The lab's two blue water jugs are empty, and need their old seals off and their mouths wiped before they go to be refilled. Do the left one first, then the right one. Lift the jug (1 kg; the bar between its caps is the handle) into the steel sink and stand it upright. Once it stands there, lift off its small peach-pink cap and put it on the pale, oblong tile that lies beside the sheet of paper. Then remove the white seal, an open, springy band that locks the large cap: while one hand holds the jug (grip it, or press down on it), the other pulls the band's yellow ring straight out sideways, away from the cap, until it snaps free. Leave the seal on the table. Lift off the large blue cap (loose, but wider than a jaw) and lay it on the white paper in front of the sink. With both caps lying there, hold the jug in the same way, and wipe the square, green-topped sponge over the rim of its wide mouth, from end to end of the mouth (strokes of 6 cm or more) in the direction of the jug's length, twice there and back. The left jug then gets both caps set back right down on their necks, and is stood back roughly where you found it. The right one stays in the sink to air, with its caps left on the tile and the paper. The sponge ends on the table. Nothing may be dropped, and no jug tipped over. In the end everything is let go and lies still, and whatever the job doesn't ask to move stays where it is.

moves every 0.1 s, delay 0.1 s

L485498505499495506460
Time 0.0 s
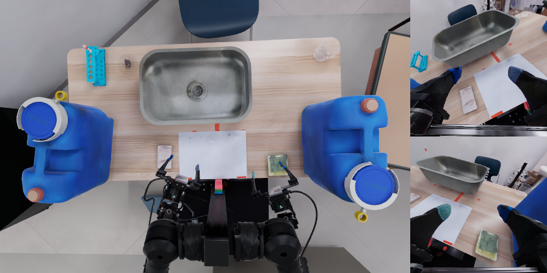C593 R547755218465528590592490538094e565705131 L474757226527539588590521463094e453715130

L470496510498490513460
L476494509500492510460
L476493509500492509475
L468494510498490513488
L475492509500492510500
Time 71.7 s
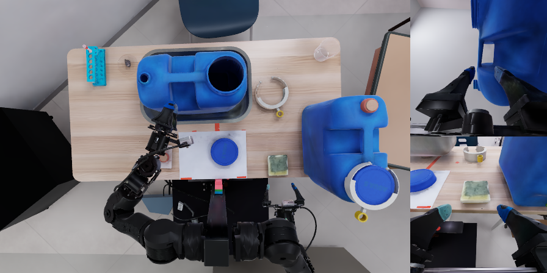C593 R569794195491539592600504508093e569719142 L471704275533509594498600492039e423719185

L494498503
L494499503
L493498503
L493498503
L495498502
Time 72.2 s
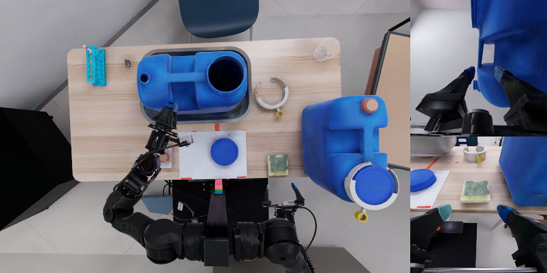C593 R569794195491539592600504508093e569719142 L471704276533509594498600491039e423718185

L497499501
L498499501
hold
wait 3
R499506513 L507500510500498500500
R497510524500499500500 L514500520500497500500
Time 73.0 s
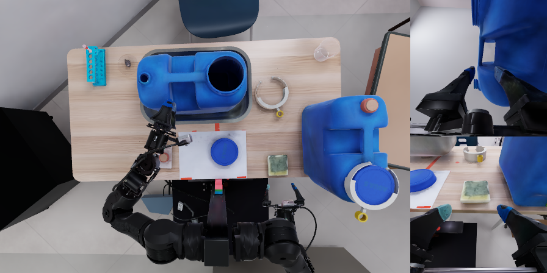C593 R569795195491541591600503508093e569720143 L469704277530508595498600492039e423718187

R497507523 L516501515
R498506520 L510501514
R497508517 L507502516
R496506520 L509502516
R496505516 L508502513
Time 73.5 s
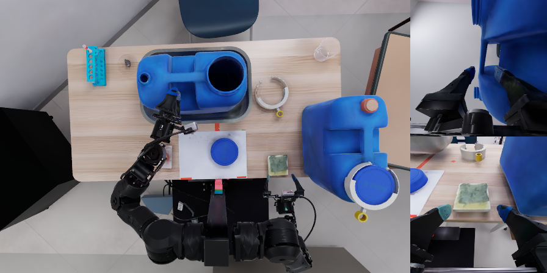C593 R569798206492539592600502508093e568723147 L473704286529508595498600492039e428721195

R497504509 L506501507e501496508
R498504508 L506502505e500495507
R497504507 L505501506
R497503508 L503502507
R497503508 L504501507
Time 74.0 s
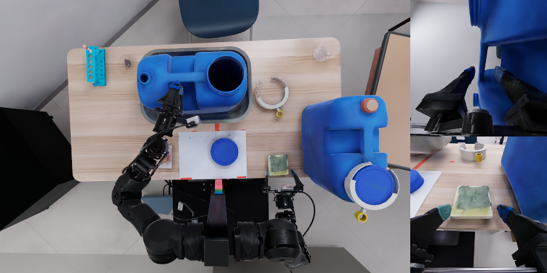C593 R569799209492539592600502508093e568726149 L475704289529509595498600492039e429720198

R497503508 L507501507
R497503508 L506500507
R496502506 L504500505
R496501503 L501500502
R497501502
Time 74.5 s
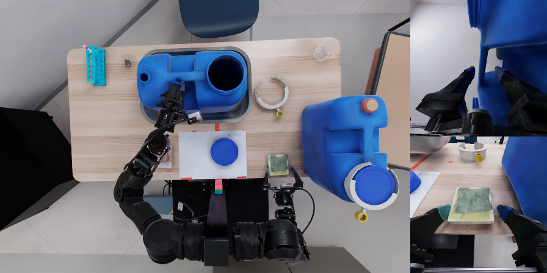C593 R569800211492539592600502508093e568727151 L476705292530509595498600491039e431720201

R497501502
R497501502
R496500502
R497500501
hold
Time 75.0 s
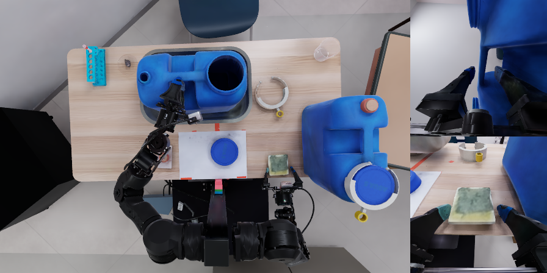C593 R569801211492539591600502508093e567727151 L476705292530509595498600492039e431720201

hold
hold
hold
hold
R500500500500500500460 L501500500500500500461
R500500500500500500460 L501500500500500500461
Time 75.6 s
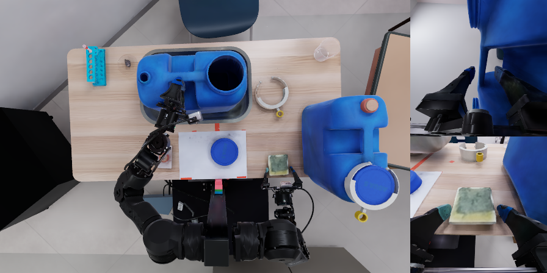C593 R568801211491539591600502508086e567727151 L476705292530509595498600492032e431720201

R501500500500500500460 L500500500500499500475
R501500500500500500460 L499497500501499500484
R501500500500500500460 L499497500501500500484
R500500500500500500460 L499498501501500500484
R500485501 L500500500
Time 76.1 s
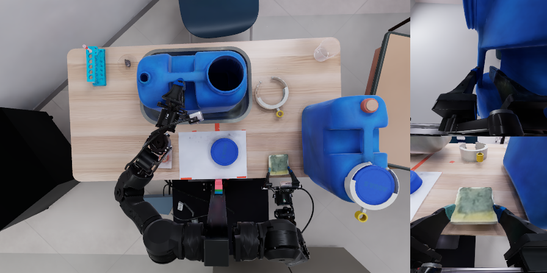C593 R568801212491539592600503508071e568726150 L477706292530510595498600491017e431720201

R500470501 L500502500
R500470500 L500503500
R498472507 L500505500
R494471515 L500507500
R493466519502500499490 L500508500
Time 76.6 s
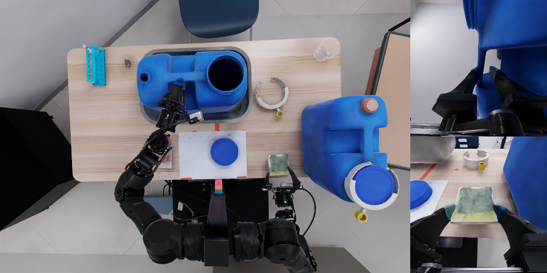C593 R566790214490541591600504509071e571719145 L477706292530507595498600493017e431720200

R492468522 L501508500
R491470523 L501509500
R491470525501501500490 L500511500
R494478518 L500511500
R493478518 L500510500
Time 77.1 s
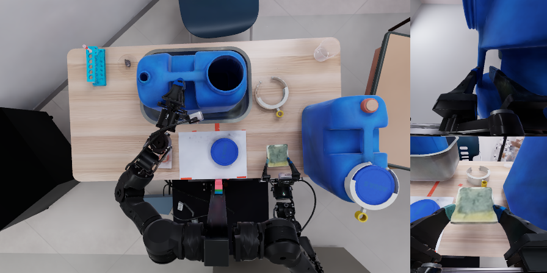C593 R561775225491539592600503509071e575715143 L477706292530505595498600496016e431720200

R493477521 L500510500497500501490
R490470526 L500510500497500501490
R493477520503500500490 L499510500497500501490
R494476520503500500490 L500509500497500500490
R494475521 L500509499497500500490
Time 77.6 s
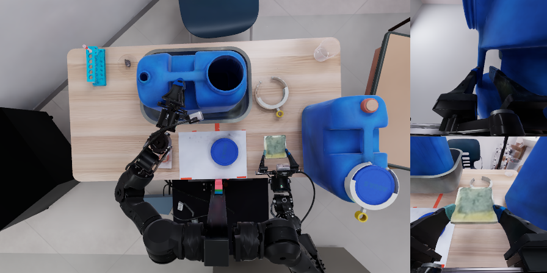C593 R557767234492541591600503508071e576716145 L477706292530504595499600496016e431721200

R491467527 L500509499497500501490
R493474520503500500490 L500508500497500501490
R493474519 L500508500497500501490
R493474520 L500508500497500501490
R491465525503499500490 L500508500497500501490
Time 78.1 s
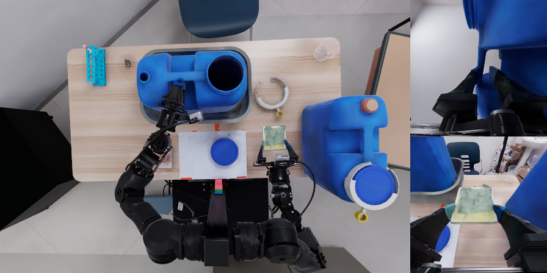C593 R553754244493540591600503507071e578719151 L477706292530504595499600496016e431721200

R493474518503499500490 L500507500497500501490
R493474516 L500508500497500501490
R493473517 L500508500497500501490
R492463522503499500490e498514524 L500508500497500501490
R494472516503499500490e496512517 L500507500497500501490
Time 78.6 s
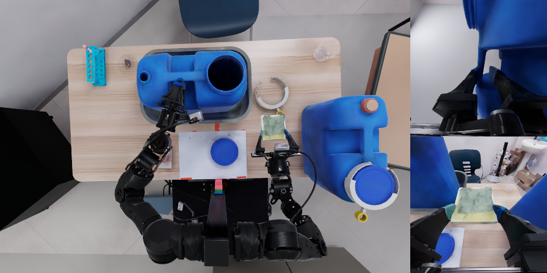C593 R550742253492540591600502508071e579724160 L477706292530504595499600496016e431721200

R495472515503499501490 L500508500497500501490
R495469516 L500508500497500501490
R493462520504498501490 L500507500497500501490
R495471514504498500490e496508524 L500507500497500501490
R495473512e494508525 L500508500497500501490
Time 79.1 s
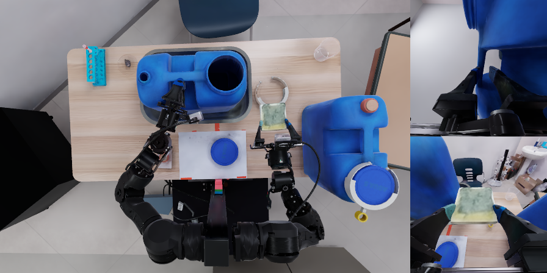C593 R547728261490537593599503510071e578728173 L477706292530504595499600496016e431721200

R494469513501499501490 L500508500497500501490
R494458517504498501490 L500507500497500501490
R495471512503498501490 L500508500497500501490
R495472511502498501490 L500508500497500501490
R494471511500497501490e494496535 L500508500497500501490
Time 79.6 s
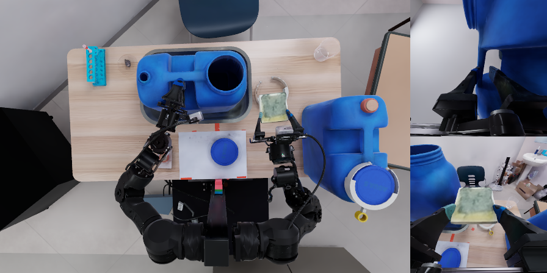C593 R544715266486537592599504514071e577728188 L477706292530504595499600496016e431721200

R494462515503497501490e494492540 L499508500497500501490
R496473511502498502490 L500508500497500501490
R494474511501498501490 L500508500497500501490
R490472512500496501490 L500508500497500501490
R489464515502495502490 L500508500497500501490
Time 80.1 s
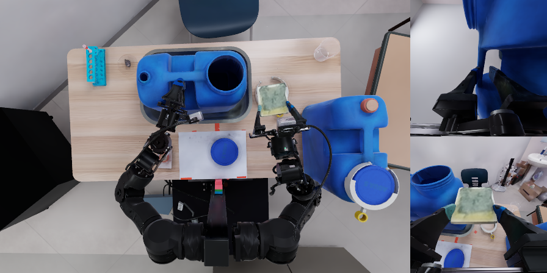C593 R541702272482535592598506517071e575724201 L477706292530504595499600496016e431721200

R493475511501497501490 L500508500497500501490
R487480513500496501490e502479522 L500508500497500501490
R480480516498493501490e499476524 L500508500497500501490
R479476519499493500490 L500508500497500501490
R487483514500496501490 L500508500497500501490
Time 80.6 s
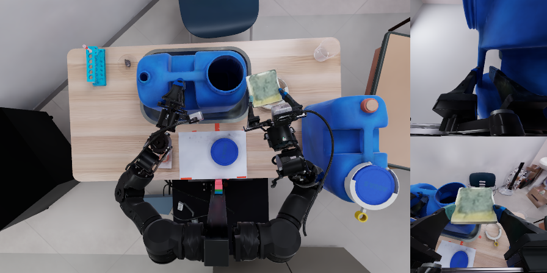C593 R533688279471535589596508528071e572714215 L477706292530504595499600496016e431721200

R481495514499494501490 L500508500497500501490
R478503516498494501490e496490509 L500508500497500501490
R476504515497493501490e497489509 L500508500497500501490
R488502509498497500490 L500508500497500501490
R498507505 L500507500497500501490
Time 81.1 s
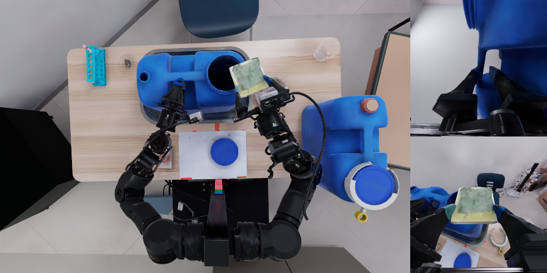C593 R524688285462537585592510537071e569710220 L477706292530504595499600496016e431721200

R499511502 L500508500497500501490
R500516501 L500508500497500501490
R499514500 L500508500497500501490
R499510500e506502494 L500508500497500501490
R500507500e507500496 L499508500497500501490
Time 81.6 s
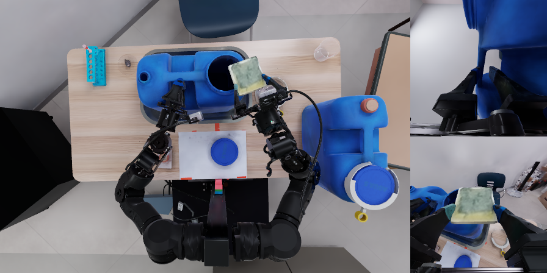C593 R523692286462536585592510537071e569712219 L477706292530504595499600496016e431721200

R501506499 L500508500497500501490
R501507499 L500508500497500501490
R501510500 L500507500497500501490
R501510500 L500508500497500501490
R501508499 L500508500497500501490
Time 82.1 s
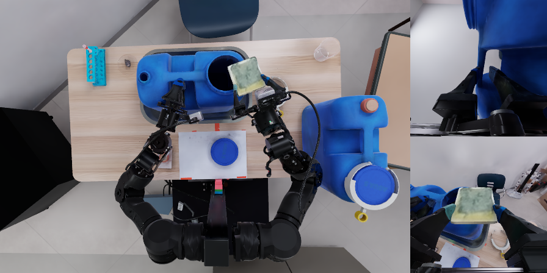C593 R523694286462535586592510537071e571713218 L477706292530504595499600496016e431721200

R501507499 L500508500497500501490
R501507499 L500508500497500501490
R501506499 L500508500497500501490
R501506499 L500508500497500501490
R501506499 L500508500497500501490
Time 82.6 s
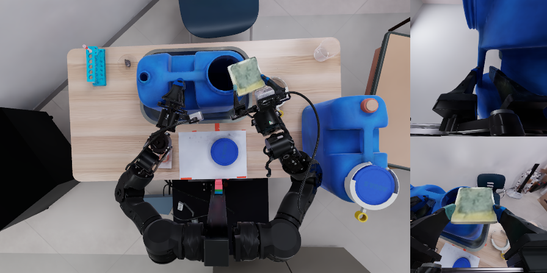C593 R523694286462535586592510537071e571713218 L477706292530504595499600496016e431721200

R501506500 L500508500497500501490
R501505500 L500508500497500501490
R500504500 L500508500497500501490
R500503500 L500508500497500501490
R500503500 L500508500497500501490
R500503500 L500508500497500501490
R500503500 L500508500497500501490
R500503500 L500508500497500501490
R500503500 L500508500497500501490
R500502500 L500508500497500501490
R500502500 L499508500497500501490
R500502500 L500508500497500501490
R500502500 L500508500497500501490
L500508500497500501490
L500508500497500501490
L500508500497500501490
L500508500497500501490
R499504500500495502490 L500508500497500501490
R499507500500491504490 L500508500497500501490
R489505500499494504490 L500508500497500501490
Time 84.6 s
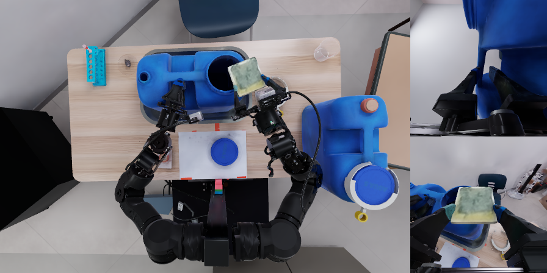C593 R523695286456533584590511543072e570714217 L477706292530504595499600496016e431721200

R478504499 L500508500497500501490
R465503498 L500508499497500501490
R454501496498496500490 L502508498497501500490
R445502492498493501490 L504507498497502500490
R441505489497491500490 L505507497497502500490
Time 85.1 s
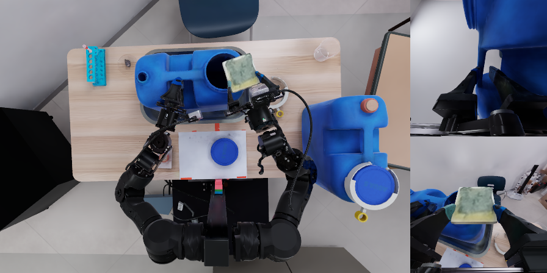C593 R515693288462531587593511536072e565713221 L475706293527504596499600496016e431721200

R445508489496491496490 L505507498497502500490
R447511488495491492490e469495513 L505507498497502500490
R454509487496491490490e473494511 L504507498497502500490
R462509488495491488490 L504507498497502501490
R479508490495492489490 L505507498497502500490
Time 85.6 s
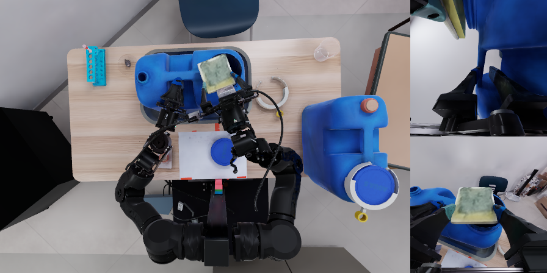C593 R501694288466536587593499537072e555710226 L475706293527504596499600496016e431721200

R487506490496493491490 L505507498497502500490
R500506491497494495490 L504507498497502500490
R511505492496494497490 L504507498497502501490
R523503493496496499490 L504507498497502501490
R534502496 L505507498497502500490
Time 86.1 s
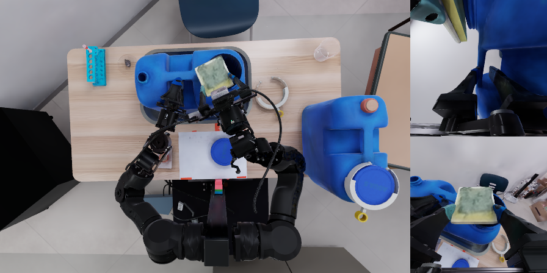C593 R503693285461540583589493545072e558708226 L475706293528504596499600496016e431721200

R542503500 L505507498497502500490
R546505502499503499490 L504507498497502500490
R545507504499504503490 L504507498497502500490
R540506504500504507490e526508480 L504507498497502500490
R533508504500504509490e520509481 L504507498497502500490
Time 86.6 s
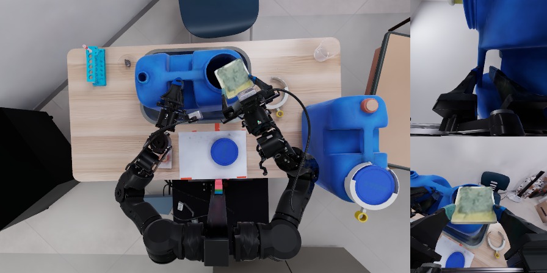C593 R517694284455538581587500549072e568711221 L475706293528504596499600496016e431721200

R528509503499505510490 L504507498497502500490
R516508503498505508490 L504507498497502500490
R507507503498504506490 L505507498497502500490
R494504503498504503490 L504507498497502500490
R484503502499504501490 L505507498497502501490
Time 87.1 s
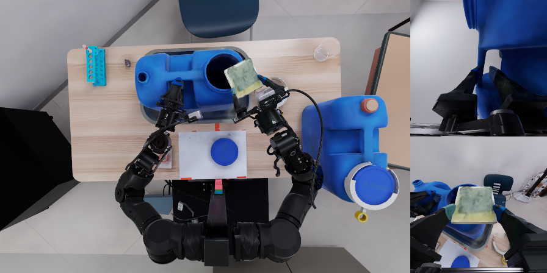C593 R521695285452533581587512547072e571714216 L475706293528504596499600496016e431721200

R472502501 L505507498497502501490
R461501498 L505507498497502500490
R451502495498495500490 L505507498497502500490
R445504492497492501490 L505507498497502501490
R445507489496491496490 L504507498497502501490
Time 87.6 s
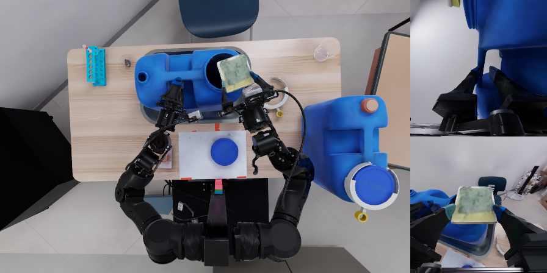C593 R511693288462530588593510536072e563713222 L475706293527504596499600496016e431721200

R448511488495491492490e469495513 L505507498497502501490
R453508487496490490490e473493512 L505507498497502501490
R461509487495491489490 L505507498497502501490
R479509490495493489490 L505507498497502501490
R487507490496493491490 L505507498497502501490
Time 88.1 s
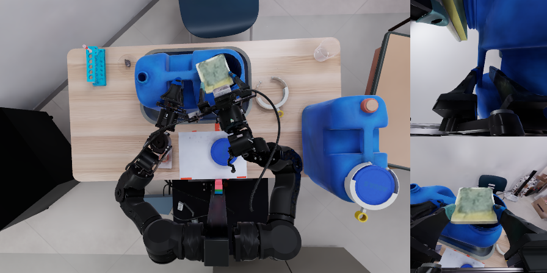C593 R500694287466537586593496538071e555709226 L475706293527504596499600496016e431721200

R500506491496494494490 L505507498497502501490
R511505491496494497490 L505507498497502501490
R523503492496496499490 L505507498497502501490
R534503497497499499490 L504507498497502501490
R541503500 L504507498497502501490
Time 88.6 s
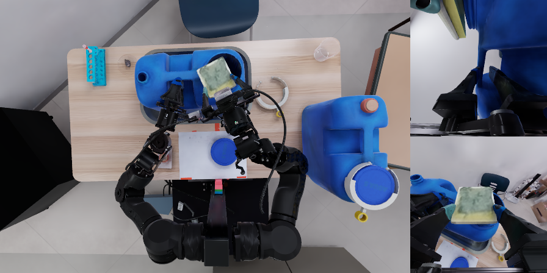C593 R505693284459541582588494547072e560708226 L475706293527504596499600496016e431721200

R544504503499504499490 L505507498497502500490
R534504504499504498490 L505507498497502500490
R528504503500504502490e520502488 L504507498497502501490
R528505503500503505490e520504486 L504507498497502501490
R529505503500504505490 L505507498497502500490
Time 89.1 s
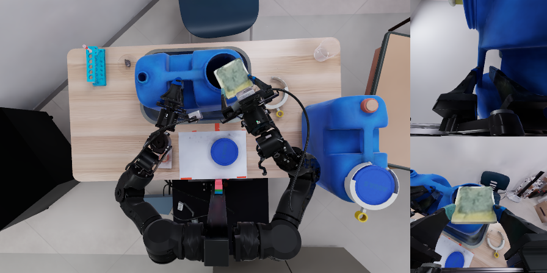C593 R517694284456539581587498548072e569710221 L475706293528504596499600496016e431721200

R525507503499504507490 L505507498497502500490
R522507503499504508490 L505507498497502501490
R518506503499504505490 L504507498497502501490
R512504503499505500490 L504507498497502501490
R506503503499505496490 L505507498497502500490
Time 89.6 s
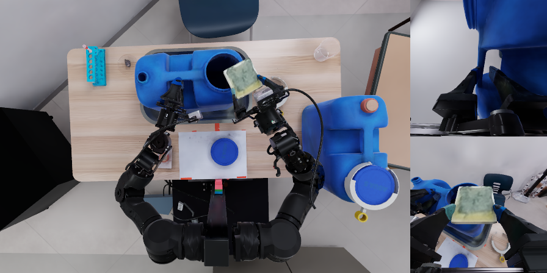C593 R521695285452535580587509549072e572713217 L475706293528504596499600496016e431721200

R503502503500505495490 L505507498497502500490
R501501503500504495490 L505507498497502501490
R499500503500503495490 L504507498497502501490
R499500503500502497490 L504507498497502501490
R500501503 L505507498497502500490
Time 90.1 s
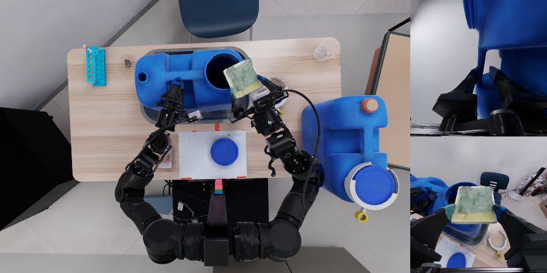C593 R521695285457538582589503546072e572712218 L475706293527504596499600496016e431721200

R501501503 L505507498498502500490
R501501503 L505507498497502501490
R500501503 L504507498497502501490
R501501503 L504507498498502501490
R501501502 L505507498498502501490
R501501502 L505507498497502500490
R500501502 L505507498497502500490
R500501502 L504507498497502501490
R500501502 L504507498498502501490
R500501502 L505507498498502501490
R500501502 L505507498497502500490
R500501502 L505507498497502500526
R500501502 L505507498497502501526
R500501502 L504505498499502501521
L504497498
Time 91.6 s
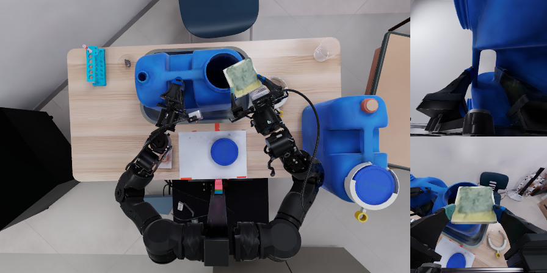C593 R521695285457538582589503545072e571711218 L475709293528508596498600492042e431721200

L504495498
L503495498
L502496499
R507485502501503501490 L497487488
R514470502502506502490 L492478478
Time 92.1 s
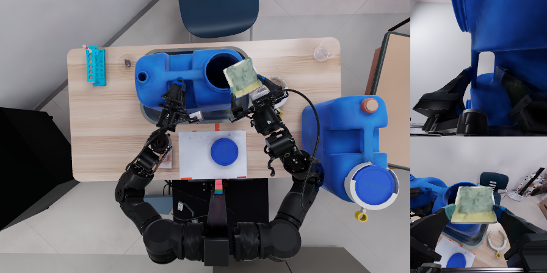C593 R521695285457539582589503545071e572711218 L477709291530509595498600492043e430721198

R525469502505511503490 L485479471502498498500
R532473502509514504490 L481481469503496496500
R532476501511513505490 L482487467503497496500
R527490497510512504490 L484490472502496492500
R526501496510512504490 L485496478500495488500
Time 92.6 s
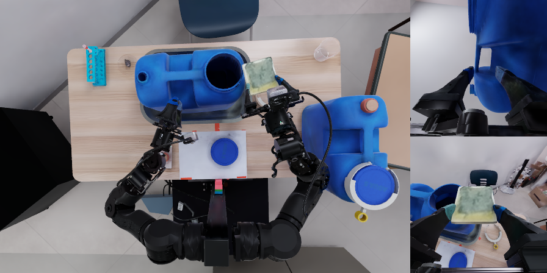C593 R535693285475539589597507524071e575711215 L473706274531511594505599487043e423719186

R522509494509511503490 L487499482500495487500
R516511492508509502490 L486503485500495488500
R509514490507506501490 L486506487500495488500
R506516489507504500490e493526476 L486509488499495488500
R505505493508503500490e489523483 L489504493500496492500
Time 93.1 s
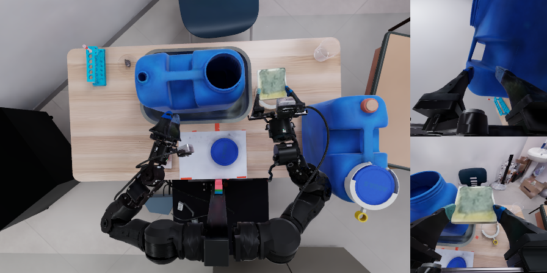C593 R543709281488538592599508509071e579719204 L469712266529509595528594482043e421717174

R502505491507501501490 L488507493500496492500
R505507489508502501490 L486510492500496490500
R507515486506502500490 L485517490498495489500
R506505491506502499490e491514478 L486510495500495493500
R506502490507502499490e489515476 L486512495500495492500
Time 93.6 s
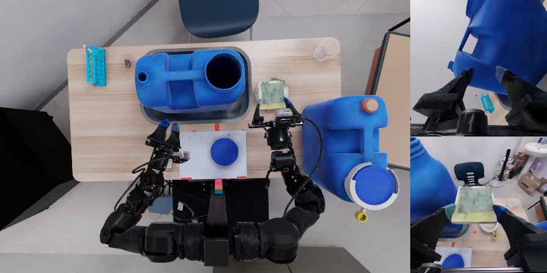C593 R545722275490539591599508508071e578726192 L467720261529510595541589479043e421716166

R505505487508501501490 L485515493499494490500
R507514483506501500490 L483522491497494489500
R506504490506501500490 L486513495499495492500
R506503490506501499490 L485514494499494493500
R507504487508501499490e493502470 L484517492500494491500
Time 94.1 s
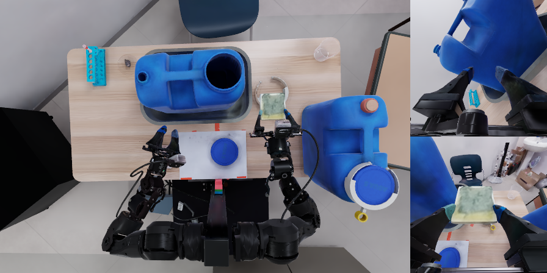C593 R548734268492539592600507506071e576730176 L464730255528510596557578476043e423716158

R508513482506501499490e492500465 L482525489498493489500
R506504489506501500490 L484517494498494493500
R507503490506501499490 L485517493498494494500
R508505487508501499490 L484520490499494492500
R509514482505501499490 L482528487497493490500
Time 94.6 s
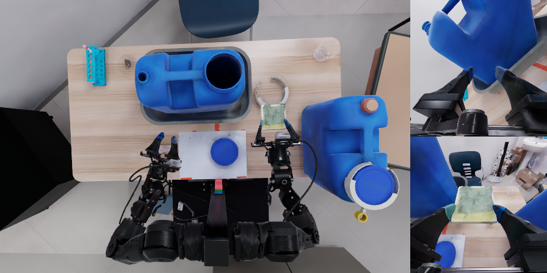C593 R551746258492540591600506507071e575728163 L460742249525510596571565474043e426717152

R507506489505501499490 L485519491498494494500
R508503490506501499490 L485519491498493494500
R509505487507501499490 L484521488498493492500
R510513481505501499490 L482530484496493491500
R507505489506501500490 L486520490498494495500
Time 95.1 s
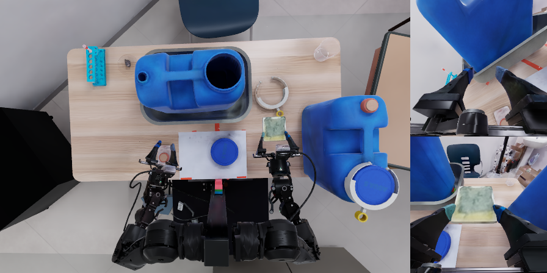C593 R554757247492541591600505507071e574723152 L456754241521512597583550476043e431718147

R508504489506501499490 L486521489497494495500
R509505487507501499490 L486522486497494493500
R510512481505501499490 L484530481495493492500
R508505489505501499490 L487521488497495495500
R508504490506500499490 L487521488497495496500
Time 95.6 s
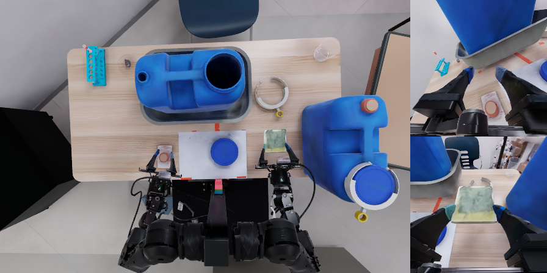C593 R557768236492543590600505506071e573719145 L452766232517517597591535478043e435720144

R509505488507500499490 L486524485497494494500
R511512481505501499490 L485530481495493492500
R508504490506500499490 L488521488497495495500
R507505490506500499490 L488519489497495496500
R508506488507499499490 L487522487497494494500
